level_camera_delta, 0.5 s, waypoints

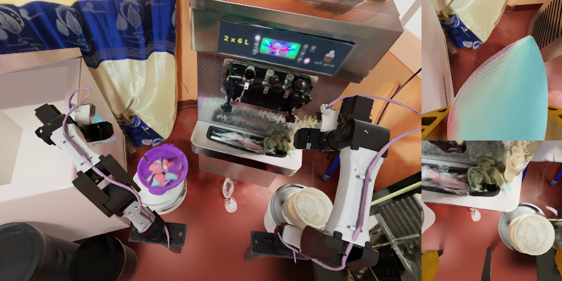R 351 576 359, 6 87 48, 99 -1 -10, 94. L -401 673 461, 10 76 65, 98 -19 6, 64. Camera 890, 2 85 53, 100 -2 0

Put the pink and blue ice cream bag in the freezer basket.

L304499444512445484459
